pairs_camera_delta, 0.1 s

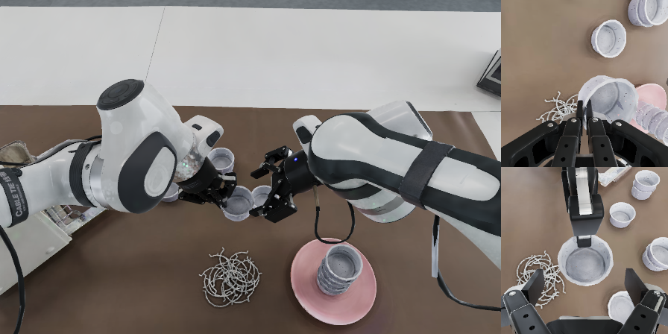R 4 58 675, -71 38 59, 4 -82 57, 88. L -63 77 703, 33 52 79, 94 -24 -23, 6. Camera 792, 2 -56 -83

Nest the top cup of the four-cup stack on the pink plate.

R: position x=-2 y=-2 z=+0 rotation rx=+0.2 ry=-1.0 rz=+0.1 grip=-1 | L: position x=-2 y=+0 z=-1 rotation rx=+0.1 ry=-0.2 rz=-0.1 grip=-6
